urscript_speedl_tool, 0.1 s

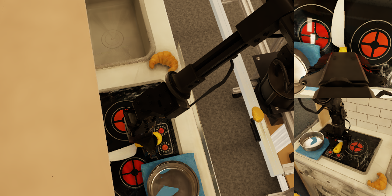R -3 676 210, -1 100 -1, -32 1 95, 42. Camera 700, 0 91 41, 100 0 0

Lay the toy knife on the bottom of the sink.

speedl(in_tool([-0.003, 0.004, 0.009, -0.03, -0.04, 0.00]), a=5)
rq_move(255)
